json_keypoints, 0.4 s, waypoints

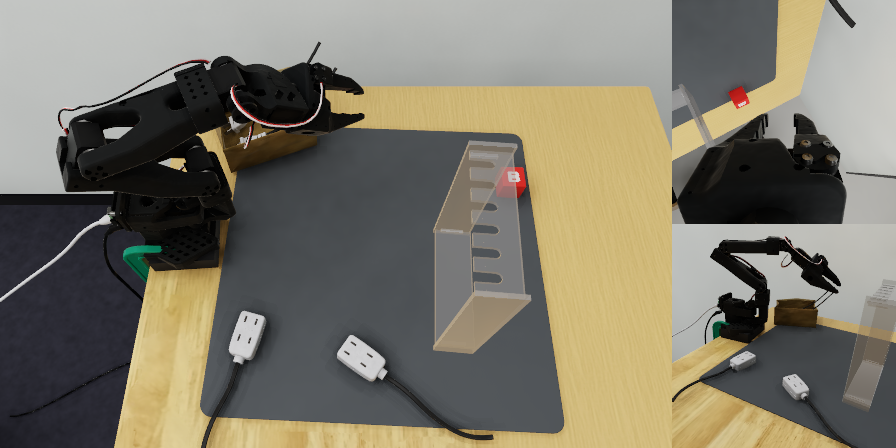R 198 79 145, 77 29 -58, 4 87 49, 21. Camera 151 -293 578, 3 45 -89, 100 -7 0
{"arm": {"points": [105.6, 44.4, 213.9, 196.7, 60.9, 135.0, 198.4, 96.3, 154.7]}}

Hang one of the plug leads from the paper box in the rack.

{"arm": {"points": [103.0, 86.5, 227.4, 164.2, 107.3, 124.1, 149.3, 145.7, 131.5]}}
